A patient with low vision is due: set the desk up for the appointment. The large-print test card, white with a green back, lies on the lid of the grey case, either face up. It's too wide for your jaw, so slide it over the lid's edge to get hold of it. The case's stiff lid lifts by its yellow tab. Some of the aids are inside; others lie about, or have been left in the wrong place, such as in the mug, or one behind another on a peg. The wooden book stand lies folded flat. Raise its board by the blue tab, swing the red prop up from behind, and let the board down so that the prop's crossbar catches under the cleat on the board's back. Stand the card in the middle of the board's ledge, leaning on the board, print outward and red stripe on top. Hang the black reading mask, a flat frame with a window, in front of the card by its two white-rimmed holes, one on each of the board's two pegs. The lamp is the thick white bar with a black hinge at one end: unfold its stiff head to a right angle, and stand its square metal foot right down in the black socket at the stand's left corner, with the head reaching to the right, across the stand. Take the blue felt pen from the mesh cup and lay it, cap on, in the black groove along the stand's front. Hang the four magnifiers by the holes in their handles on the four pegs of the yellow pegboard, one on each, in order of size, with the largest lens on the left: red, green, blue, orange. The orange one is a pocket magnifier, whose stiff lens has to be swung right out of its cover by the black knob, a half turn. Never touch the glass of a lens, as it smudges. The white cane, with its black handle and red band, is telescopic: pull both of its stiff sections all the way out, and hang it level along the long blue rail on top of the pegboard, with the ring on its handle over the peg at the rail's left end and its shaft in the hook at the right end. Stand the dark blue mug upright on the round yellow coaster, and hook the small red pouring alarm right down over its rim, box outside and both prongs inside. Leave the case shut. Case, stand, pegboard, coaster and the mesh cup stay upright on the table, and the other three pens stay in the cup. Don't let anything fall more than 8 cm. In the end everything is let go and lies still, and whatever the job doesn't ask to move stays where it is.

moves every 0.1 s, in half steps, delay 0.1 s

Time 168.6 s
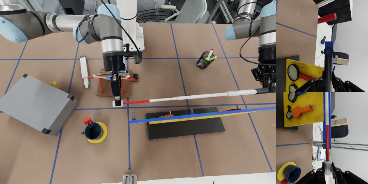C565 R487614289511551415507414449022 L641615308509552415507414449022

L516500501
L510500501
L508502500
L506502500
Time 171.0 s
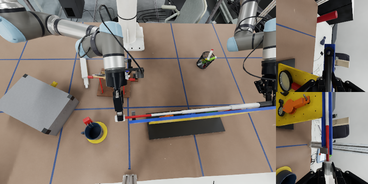C565 R490620277512552415507414449022 L645621296510552415507414449022

R494506498
R494504498
R494504498
R494504498500500500523 L502502500500500498523
R494504500500500500523 L502502500500500498523
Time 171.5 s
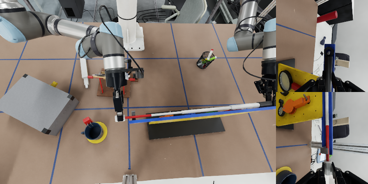C565 R490620277512552415507414449022 L645621296510552415507414449022

R491490524500500500523 L499488524500500498523
R487474547500500500523 L495472548500500498523
R467476586504490506519 L490462566500500500517
R449484619509480513500 L486454573
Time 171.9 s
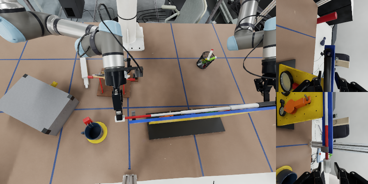C565 R489619279512552415507414449043 L646620298510552415507414449044

R420516640515462525500 L489464557
R397546651522448533500 L490474539
R381568654526438539500 L493486524
R373582657528434542500 L493492512
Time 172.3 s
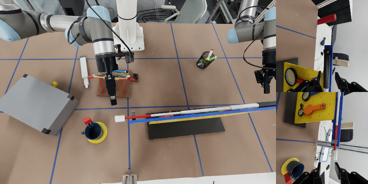C565 R479621297519559422524420446045 L645616306510552415507414449045

R367586657528432544500 L496496506
R365586659526432543500 L496498502
R365586659524434545500 L496498502
R363586659522436545500
